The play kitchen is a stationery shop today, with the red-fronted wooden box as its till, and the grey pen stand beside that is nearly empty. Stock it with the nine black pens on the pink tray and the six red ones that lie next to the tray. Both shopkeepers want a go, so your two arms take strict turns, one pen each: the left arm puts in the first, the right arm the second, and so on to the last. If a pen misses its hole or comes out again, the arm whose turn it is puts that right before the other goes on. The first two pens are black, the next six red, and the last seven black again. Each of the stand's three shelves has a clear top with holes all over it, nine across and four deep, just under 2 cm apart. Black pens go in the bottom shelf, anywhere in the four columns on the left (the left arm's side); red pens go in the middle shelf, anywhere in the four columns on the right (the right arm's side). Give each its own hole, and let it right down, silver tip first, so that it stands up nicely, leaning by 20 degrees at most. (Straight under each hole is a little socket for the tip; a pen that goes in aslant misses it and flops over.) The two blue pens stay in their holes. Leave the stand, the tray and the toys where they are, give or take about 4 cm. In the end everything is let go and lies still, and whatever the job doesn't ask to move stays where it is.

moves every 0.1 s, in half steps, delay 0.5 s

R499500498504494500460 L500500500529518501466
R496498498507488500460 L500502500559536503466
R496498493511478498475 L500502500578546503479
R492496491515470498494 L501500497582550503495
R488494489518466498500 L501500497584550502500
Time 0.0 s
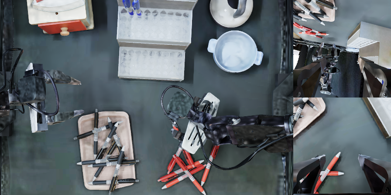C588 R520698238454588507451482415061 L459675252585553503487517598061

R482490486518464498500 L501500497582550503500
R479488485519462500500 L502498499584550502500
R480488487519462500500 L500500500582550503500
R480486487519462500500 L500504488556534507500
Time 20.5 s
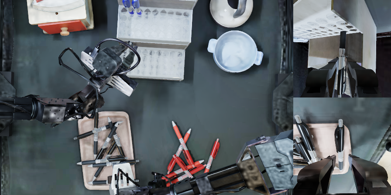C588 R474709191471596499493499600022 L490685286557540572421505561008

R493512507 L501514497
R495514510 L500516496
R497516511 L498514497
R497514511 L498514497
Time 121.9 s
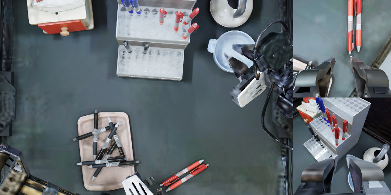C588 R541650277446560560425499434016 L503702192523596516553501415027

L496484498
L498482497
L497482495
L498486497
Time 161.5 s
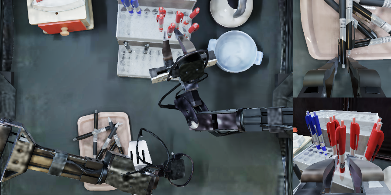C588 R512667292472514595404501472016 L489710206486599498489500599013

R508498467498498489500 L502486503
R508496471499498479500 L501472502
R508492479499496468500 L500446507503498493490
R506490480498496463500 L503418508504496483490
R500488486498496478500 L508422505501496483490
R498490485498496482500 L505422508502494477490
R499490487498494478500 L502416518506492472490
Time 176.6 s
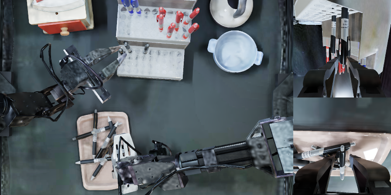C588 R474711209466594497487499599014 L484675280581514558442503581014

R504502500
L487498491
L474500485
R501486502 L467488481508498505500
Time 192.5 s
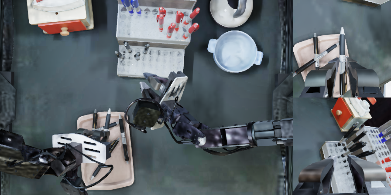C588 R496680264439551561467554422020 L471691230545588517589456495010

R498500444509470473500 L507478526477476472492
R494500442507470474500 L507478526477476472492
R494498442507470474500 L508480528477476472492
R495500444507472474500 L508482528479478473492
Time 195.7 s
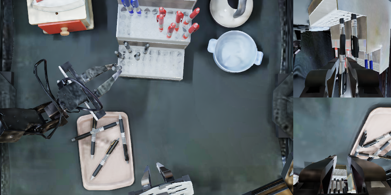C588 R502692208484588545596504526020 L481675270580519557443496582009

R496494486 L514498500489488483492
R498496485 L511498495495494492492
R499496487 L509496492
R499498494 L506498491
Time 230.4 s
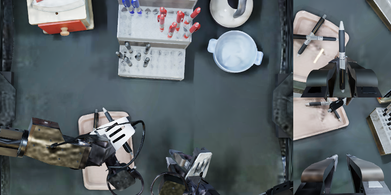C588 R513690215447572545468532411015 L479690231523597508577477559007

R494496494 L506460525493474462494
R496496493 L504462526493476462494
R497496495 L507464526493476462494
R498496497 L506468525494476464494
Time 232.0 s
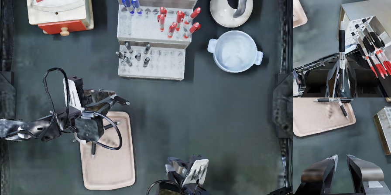C588 R512690211449575542471532410015 L479676254575558533487464592007

L512494511499478468494
L515492512499476468494
L515494509499478468494
L517492504498480471494
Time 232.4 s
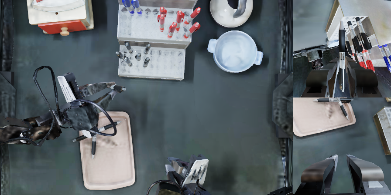C588 R512690211448575542471532410015 L480674260578542546461474588007

L519486497500486477494
L520486494500488477494
L519488497497484473494
L519490493499490479494
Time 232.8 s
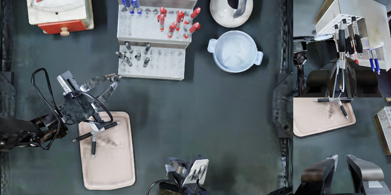C588 R512690211448575542471532410015 L480675264576531558444484582007

L519488488499492484494
L519488488498492482494
L516488488500496486494
L514488484502502492494
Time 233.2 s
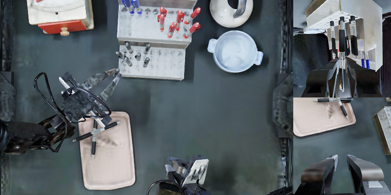C588 R512690211448575542471532410015 L482675268570521568431496573007

L514486482501504494494
L513488483501504494494
L513488483501504494494
L513488483501504494494
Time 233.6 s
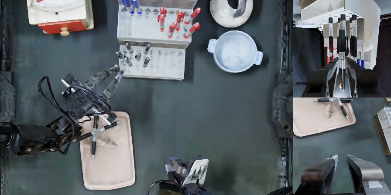C588 R512690211448575542471531410015 L482675269567518572427501568007

L509490485
L506494491
L504496495
hold
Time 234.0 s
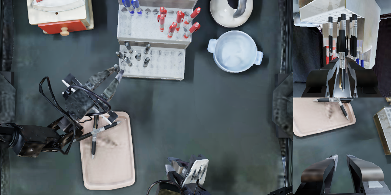C588 R512690211448575542471531410015 L483675269567516572426502568007

hold
hold
hold
hold
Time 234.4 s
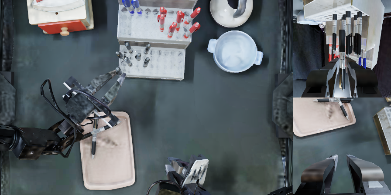C588 R512690211448575542471531410015 L484674267568515571427503569007

L509502511
L516506518
L518508524
L510506527
L507508522
L505514516499498498494
L505514516
L504514518
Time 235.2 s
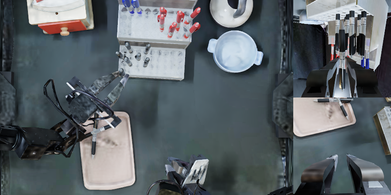C588 R512690211448575542471531409015 L487674268570515570429503570007

L504512521
L501510521
L501504516
L499500513
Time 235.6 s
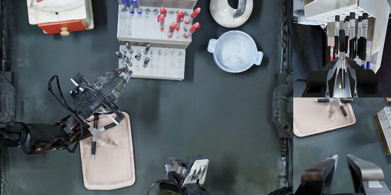C588 R512690211448575542471531409015 L488676269570515570429504570007

L499498513
L497500511
L497500511
L496500509
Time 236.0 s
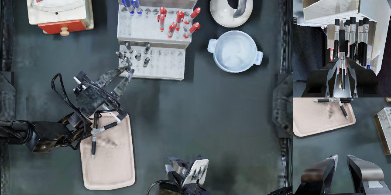C588 R512690211448575542471531409015 L489678270570514570429504570007

L498500508
L499500506
hold
hold
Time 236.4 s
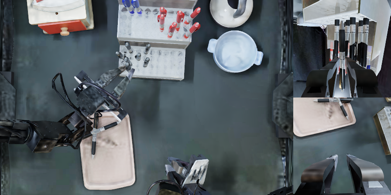C588 R512690211448575542471531409015 L489678271570514570429504570007

hold
L502516499503500508494
L503532501505502516494
L504528500504502514494
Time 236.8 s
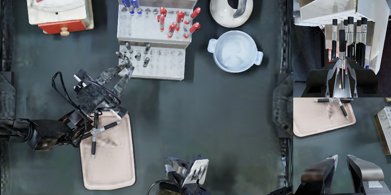C588 R512690211448575542471531409015 L489678272569514571428504569007

L503524501503500508494
L502524499
L502526499
L502522499
L500518500
L500514500
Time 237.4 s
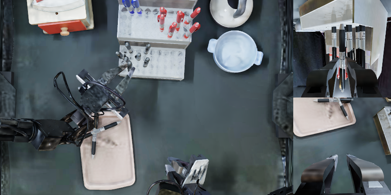C588 R512690211448575542471531409015 L489682272568517571428499569007

L501514497
L499516498
L501514497
L501508497499502498494
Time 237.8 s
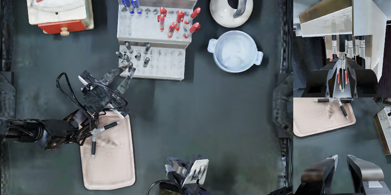C588 R512690211448575542471531409015 L489686272568518571428498569007

L502502499500502496494
hold
hold
hold
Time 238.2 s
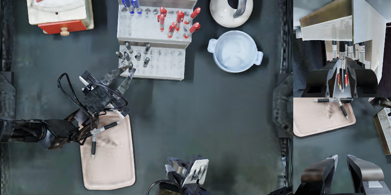C588 R512690211448575542471531409015 L489689272568517571428498569007

hold
hold
R500502500500500500511 L497502499500500500514
R501500502500500500511 L499502498498500501508
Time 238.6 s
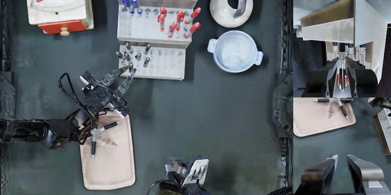C588 R512690211448575542471531409015 L490689272569516571428500570007

R501502502502500499507
hold
hold
hold
hold
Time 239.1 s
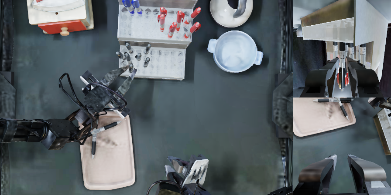C588 R512690211448575542471531409025 L490689272569516571428500570016

L488502489
L477500479
L464490461497500502500
L454476449495502503500
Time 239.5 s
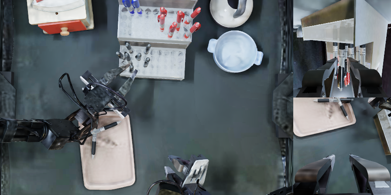C588 R512690211448575542471531409026 L490689272569517571428500570015

R489500505499498498500 L448462450493502504500
R478500507500494496500 L446452456492502505500
R474498512499494494500 L449450461491500508500
R458500524496492490500 L450448465491500508500
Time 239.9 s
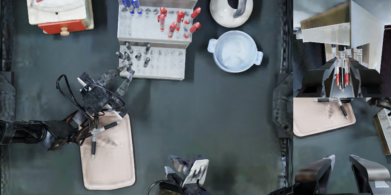C588 R512690211449575542471532410026 L486690270567518571427499569015

R446502527495490489500 L451444467490500506500
R442502527494490487500 L452444469492502505500
R435502529494488487500 L453444470492502505500
R431504529493486485500 L453442470493502507500
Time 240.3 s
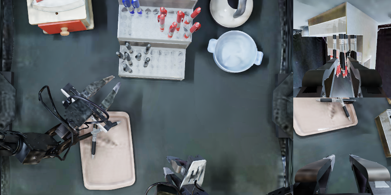C588 R510690211449576541477533409026 L477683262567524570428500569015

R430502532494488487500 L454442472493500507500
R429506533493488485500 L459448472491500508500
R424508533493486485500 L466450472490500506500
R432506531494488487500 L474456474489500505500
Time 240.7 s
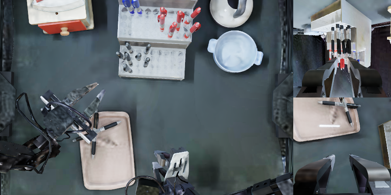C588 R501691215453580536488535407026 L469673257566530569428500569015

R430510532494488487500 L489470479494502501500
R432510531493488485500 L501484487
R435510529491488486500 L506490491
R459502521494496494500 L508492490
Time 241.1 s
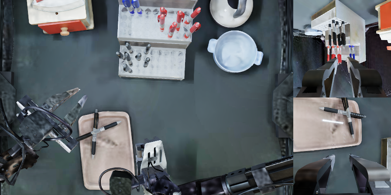C588 R490693219457585530501534406026 L461665254564537568428499569015

R467502516495496496500 L508492490
R468502513494492494500 L509492492
R468504513496492493500 L507496493
R473502517495496496500 L506496494
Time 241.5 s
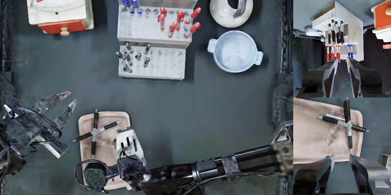C588 R479696223464590525515532406026 L457661252563540567427500569015

R477498517496498498500 L504500495
R481498512496498498500
R483496511494498499500
R483498511494498499500
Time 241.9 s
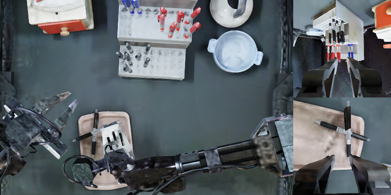C588 R474699225468592522523530407026 L458661252563540566428500569015

R481496512494498499500
R484496512
R488492510
R490490506
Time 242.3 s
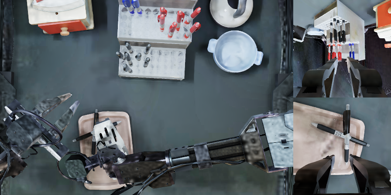C588 R471701227472594520527528408026 L458660251564540566428500569015

R492486505
R494486506
R494486506
R494484506
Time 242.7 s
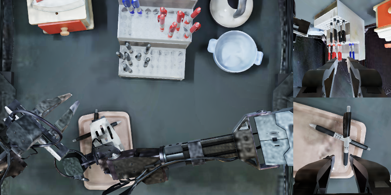C588 R469703227474595519530526408026 L458660251564540566428500569015

R493488504
R493486504
R497488502
R497488499
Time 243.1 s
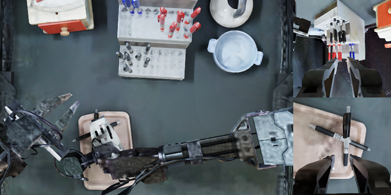C588 R469704228474595518530526408026 L458660251564540566428500570015

R497490499
R497494499
R500494500
hold
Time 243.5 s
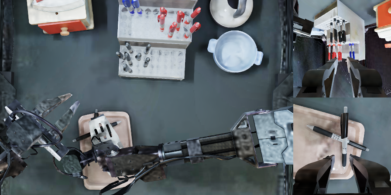C588 R469703228473595518529526408026 L458660251564540566428500570015

hold
hold
hold
hold
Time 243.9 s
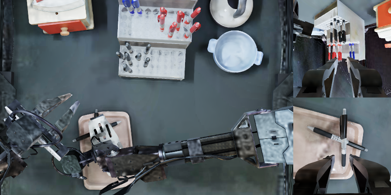C588 R468702228473595518529526408026 L458660251564540566428500570015

R498518504501500497500
R496530505
R497532502
R495536503
R494536501
R496530500
R495528503
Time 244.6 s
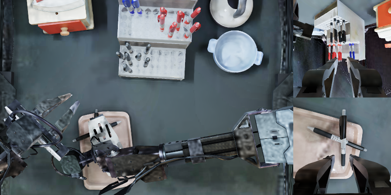C588 R468702228472594518529526408026 L458660251564540566428500570015

R495530503
R498530504
R496528500
R495530503
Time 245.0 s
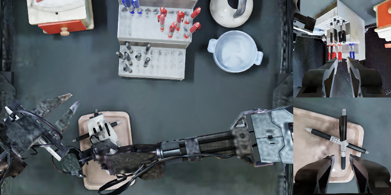C588 R467705229472595518529526408026 L458660251564540566428500570015

R497530502
R496524500500498500500
R496520500
R499520503
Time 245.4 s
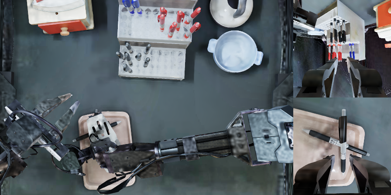C588 R466707229472594517529525408026 L459660251564540566428500570015

R504520502
R504520500
R504520502
R506518501
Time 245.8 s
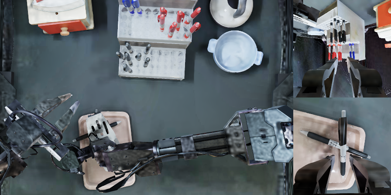C588 R465708230472594517529526408026 L459660251564540566428500570015

R504510502
R503506501
R501504502
R502504499
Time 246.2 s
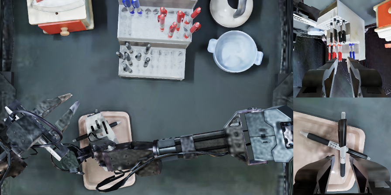C588 R465709230471594517529526408026 L459660251564540566428500570015

R503504501
hold
hold
hold
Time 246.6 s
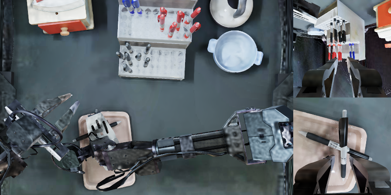C588 R465710230472594517529525408026 L459660251564540566428500570015

R500500500500500500473
R500500500500500500473
R497498499500500500487
R498498501500500500492
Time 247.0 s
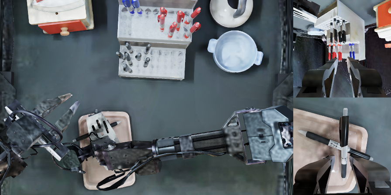C588 R466711230472595517529525408026 L459660251564540566428500570015

R501500497500500500492
R499498498500500500492
R499488498
R499474498
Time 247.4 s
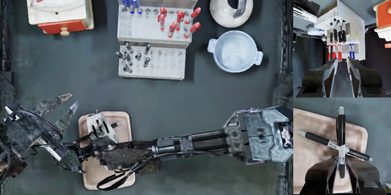C588 R466711230472595517529525408008 L458660251564540566428500570015

R497452499
R494432499
R493436497
R492452495499500506492
R492466498499500506493
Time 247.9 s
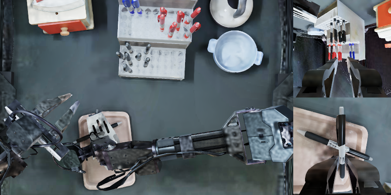C588 R466710230474595518530526408008 L458660251564540566428500570015

R491470496499500506493
R491474496499500506492
R493474497499500506493
R493478497
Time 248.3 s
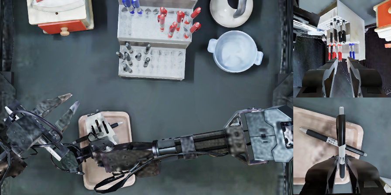C588 R467706230475595518530526408008 L458660251564540566428500570015

R496482498
R499494498
R499496498
hold
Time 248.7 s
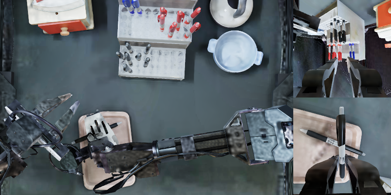C588 R466704230474595518530526408008 L458660251564540566428500570015

hold
hold
hold
L485496498495496503500
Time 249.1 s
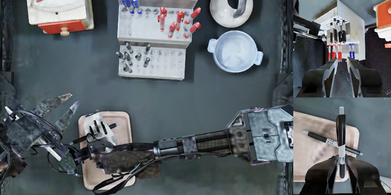C588 R466702230473595518530526408008 L459660251564540566428500570015

L470494493489492505500
L455488481478488507500
L446488475473486510500
R503484501503506508493 L446492470468482513500
R502468503505514516493 L451496467466480514500
R509456506509520525493 L460506466465480515500
R517458504511522529493 L470510464464480513500
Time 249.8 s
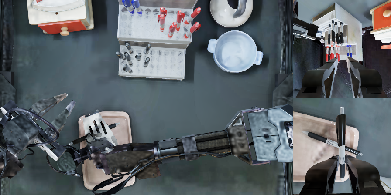C588 R465702230473595518530526408008 L455660250561544566426501567015

R525460503513524532493 L481518462464480513500
R530464510513524532493 L489524464464478513500
R533468515516524533493 L497532469465476515500
R536472520515524531493 L504536469464476513500
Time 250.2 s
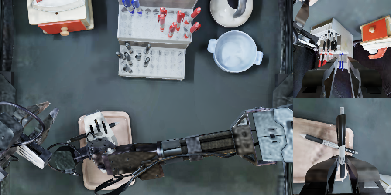C588 R465696232466591522519530406008 L445660245547562562417507556015

R541478524516524530493 L510544468464476513500
R544480524516522530493 L514548465464476513500
R547484530516522530493 L515554467464476513500
R550488530516524530493 L516558469462476515500
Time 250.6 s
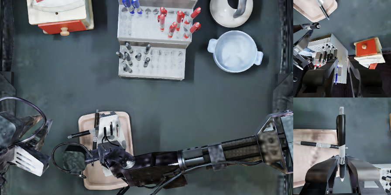C588 R468689234454582533498536407008 L442663239536576554412510546015

R551490532518524529493 L516562469461476513500
R552492534518524529493 L514566470463476512500
R551496536518524529493 L511566472465478512500
R551500539518526529493 L503568479469480515500
